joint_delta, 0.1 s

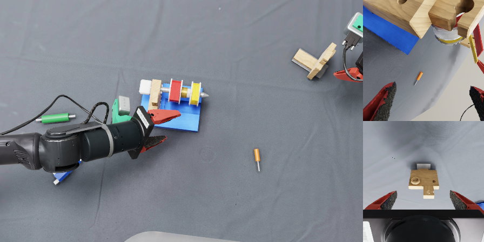R joints 31 136 -98 3 -59 -25, 558 -289 128, 21 36 -91, -87 50 -1, 97. L joints -8 130 -51 62 31 -143, 372 83 113, 36 -74 -56, 52 -34 79, 74. Camera 206 41 921, 22 2 -97, 9 -100 0

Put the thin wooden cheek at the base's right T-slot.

R500500500500500500501 L511505494512497477501
